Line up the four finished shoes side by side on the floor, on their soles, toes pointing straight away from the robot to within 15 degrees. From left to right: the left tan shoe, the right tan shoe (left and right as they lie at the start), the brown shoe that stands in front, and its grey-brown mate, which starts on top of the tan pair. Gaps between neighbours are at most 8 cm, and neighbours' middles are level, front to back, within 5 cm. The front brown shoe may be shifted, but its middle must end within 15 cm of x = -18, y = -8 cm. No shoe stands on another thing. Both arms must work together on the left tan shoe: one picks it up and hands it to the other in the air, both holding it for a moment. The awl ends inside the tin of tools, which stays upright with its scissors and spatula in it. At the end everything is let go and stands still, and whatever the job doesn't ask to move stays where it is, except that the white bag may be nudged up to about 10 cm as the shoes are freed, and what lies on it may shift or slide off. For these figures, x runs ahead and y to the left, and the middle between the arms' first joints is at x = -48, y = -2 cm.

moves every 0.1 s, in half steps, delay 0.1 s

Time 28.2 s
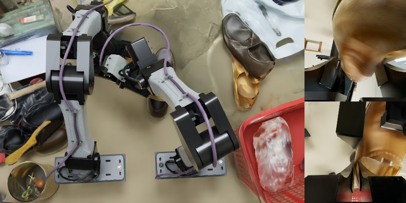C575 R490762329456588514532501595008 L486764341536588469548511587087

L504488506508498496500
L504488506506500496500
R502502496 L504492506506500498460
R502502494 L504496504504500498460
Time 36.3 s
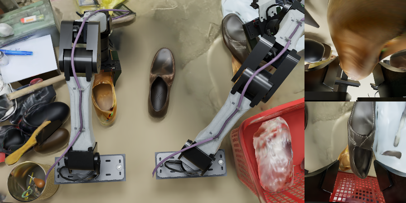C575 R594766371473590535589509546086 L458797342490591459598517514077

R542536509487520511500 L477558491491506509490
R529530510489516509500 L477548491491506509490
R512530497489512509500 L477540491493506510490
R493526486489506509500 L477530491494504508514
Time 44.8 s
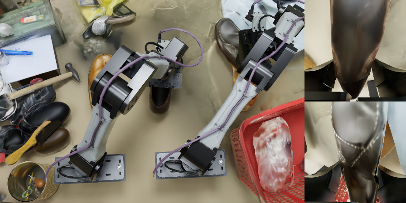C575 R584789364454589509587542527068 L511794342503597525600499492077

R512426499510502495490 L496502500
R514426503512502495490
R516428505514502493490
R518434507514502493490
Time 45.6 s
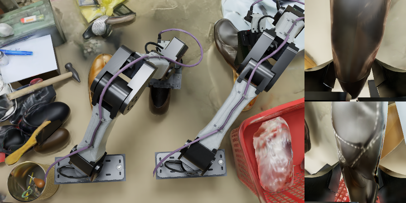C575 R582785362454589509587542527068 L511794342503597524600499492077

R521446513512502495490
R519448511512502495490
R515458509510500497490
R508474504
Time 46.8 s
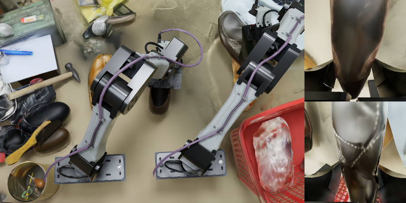C575 R584778364457589514588538530068 L511794342503597524600499492077

R500508500
R500506500
R498508500
R498508498
R496510496
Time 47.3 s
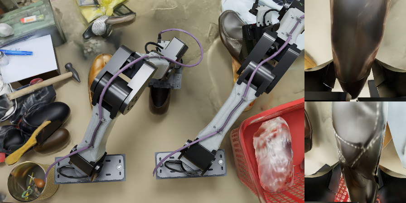C575 R585777364457589514588537530068 L511794342503597524600499492077

R496510496
R496508496
R496508496
R498508498
R498506498
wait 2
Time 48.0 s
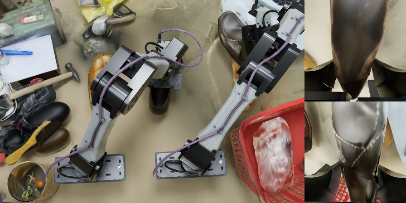C575 R584779364457589514588538529068 L511794342503597524600499492077

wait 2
L514508497500484500490
L528514496500470500490
L542532499502470498490
L556552501502476498490
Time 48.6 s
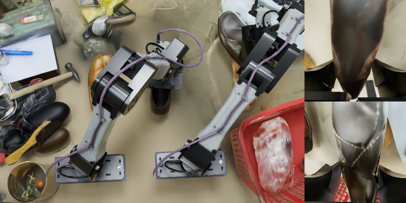C575 R584779364457589514588538529068 L513794341501597525600499500077

L546562505502488498490
L529560510502494498490
L515550513504496498490
L511542515504496498490
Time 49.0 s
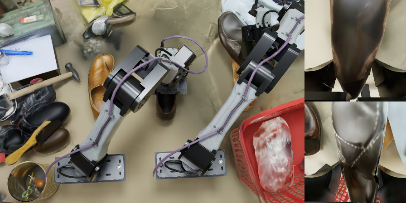C575 R584779364457589514588538529068 L515803338498598521600502502077

L515530517504496498490
L515522519504496498490
L515520519504496498514
L515520519506496498511
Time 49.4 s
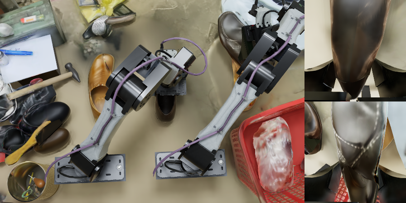C575 R584779364457589514588538529068 L515804338498598521600502502077

L515520519506496496510
L511520513
L510520505
L508512502
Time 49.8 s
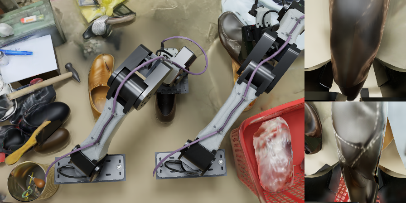C575 R584779364457589514588538529068 L516806340497597524600502504086

L508504500
R481508487502506498490 L508500500
R464516474504512498490 L508500500
R446522465512522495490 L508478500
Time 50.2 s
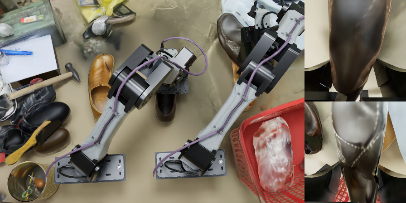C575 R580783359454588511587542526068 L516807341497597524600502504087

R453510485527528488490 L508456498
R477496519537528480490 L506448500
R485496543546530477490 L506418500
R481506549550534475490 L508392500
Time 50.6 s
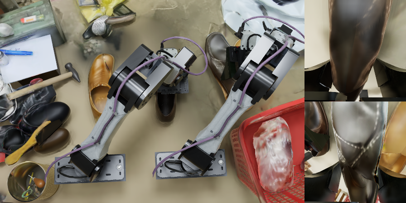C575 R570787348457588518590541515068 L516805341497597524600502505087

R481504545545530479490 L506392500
R477502541543528483490 L494392496
R483500547545528481490 L479396489
R483496545547528479490 L469396486496502504500
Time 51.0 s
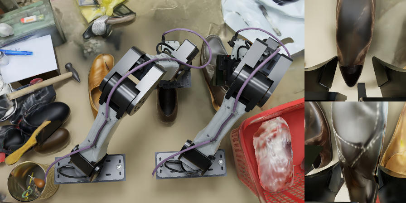C575 R561791343464588531593536506068 L518791343501596527600498505087

R478498533541524482490 L439410478494502506500
R478502529535518486490 L412430473492504507500
R480506525533514486490 L384448467491504509500
R494498534531510486490 L396468462487504511500
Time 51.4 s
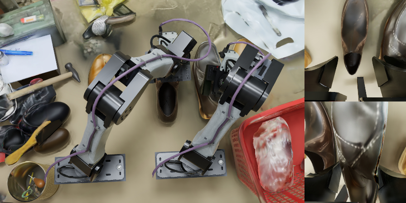C575 R551796336468587538593536498068 L512779345502595531600496506087

R506502540529506486490 L404468460489506509500
R519508547527502486490 L408464462492508507500
R521520545523498485490 L394458459494508508500
R514522533519496489490 L414462469494506506500
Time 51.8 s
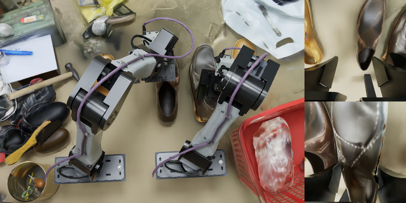C575 R550798337470585543594534498068 L500775343501595530600497507087

R505526518510496495490 L414464467494508506500
R505522516508498495490 L410468460492510507500
R503522516508498495490 L395466453492508507500
R507518520510498495490 L414470459492508507500
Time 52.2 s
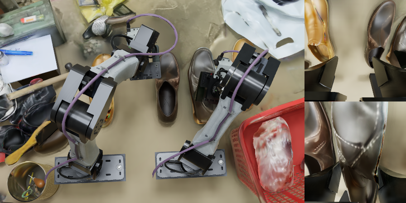C575 R548802334468586539593536496068 L488770344499594533600498508087

R509512525512498493490 L418470457492510505500
R509510525512498493490 L417472453490510505500
R509510525512498493490 L403470448490508505500
R509510525512498493490 L421476453490508505500
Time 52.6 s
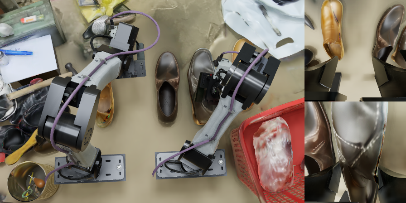C575 R548802334468586539593536496068 L476765344498594535600499509087

R509510525512498493490 L425476451490510503500
R511508525512498493490 L423478447488512503500
R511508525512498493490 L409472446488510503500
R511506525512498493490 L429478450488510503500
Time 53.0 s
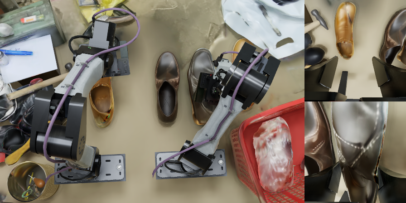C575 R548802334468586539593536496068 L462760343496593536600500510087

R511506525512498493520 L435478448488512501500
R511508525512498493520 L433476448488514499500
R511506525512498493518 L419468451492512500500
R511506521508498493500 L438470458494510500500
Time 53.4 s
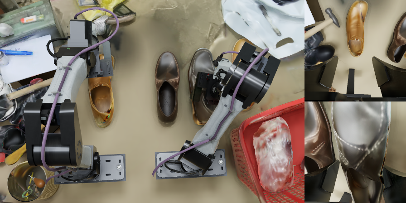C575 R548803335468585541593536498087 L452757341496594534600501510087

R511502517506498492500 L450470463494514500500
R509502511504500494500 L452466467496514498500
R518480507 L466468472496512498500
R526458506 L480474475498510498500
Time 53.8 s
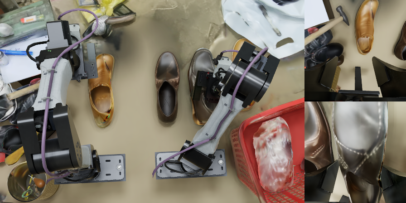C575 R549803337469584544594535499087 L442754339496594534600501509087

R538432504 L503482476496512498500
R544410507 L507484476496510498500
R536424498 L507484478496508498500
R531432488492500502460 L505484478496506498500
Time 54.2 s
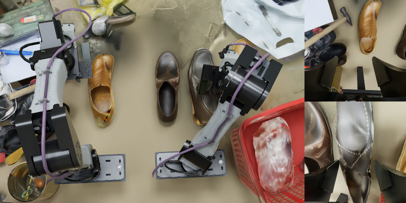C575 R556793343473583548595530501087 L442754338496594534600501507087

R529436478490498503460 L505486482498506498500
R535434480490500503465 L505492488
R557450491494500498489 L502498492
R566472496496498494494 L500502496
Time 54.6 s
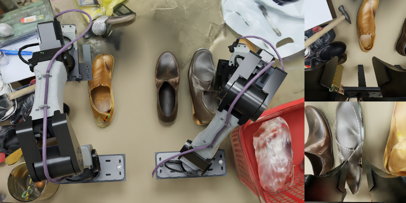C575 R565785344475584548596528501037 L443752336498594533600501503087

R574492497495498490500
R578506495495498488500
R579520493491498487500
R583522491491498485500
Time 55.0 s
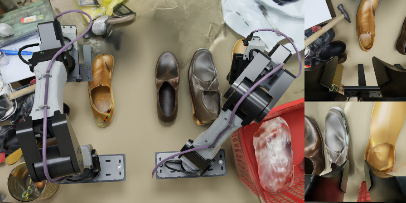C575 R576784348479584550597522503037 L443752336499594533600500503087

R559516486491500489500
R557514485491500489500
R557514485491500489500
R563516490491502489500
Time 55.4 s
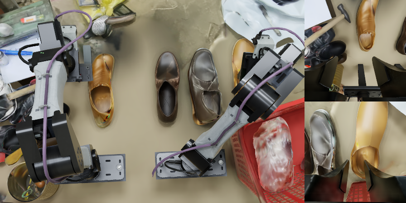C575 R585786350484584551599516505037 L443752336499594533600500503087

R559514486491502489500
R547512481489502491500
R537512480488502493500
R533512478488504495500
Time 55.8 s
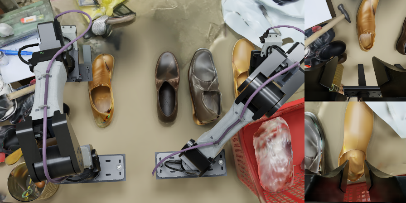C575 R593787353488584552599511506037 L443752336498594533600500503087

R528512476488504497500
R526510476488504497500
R526510476488504497500
R525510478488504497500
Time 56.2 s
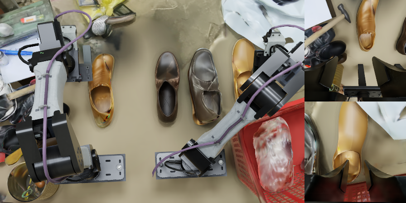C575 R596788353490584553599508506037 L443752336498594533600500503087

R523510477490504497500
R518508473488504499500
R514508473488504499500
R512506475488506499500
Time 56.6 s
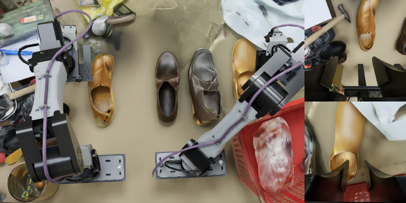C575 R598789354491584553600507506037 L443752336498594533600500503087

R510506473488506499500
R508508472490506501500
R508506472490506501500
R505506476490504501500
